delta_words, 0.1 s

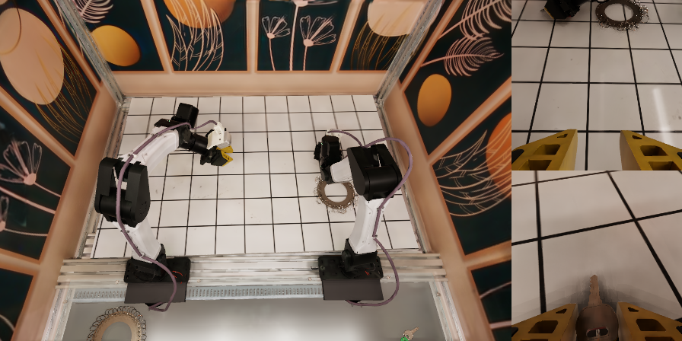R 299 939 627, 18 54 83, 98 0 -21, 23. L -75 793 491, 82 57 1, 2 -1 -100, 25. Camera 957, 1 88 48, 100 -2 0

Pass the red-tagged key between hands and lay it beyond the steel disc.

R right 6 up 3 away 4 tipaway 1 cw 1 tipright 1 close 23 L open 1
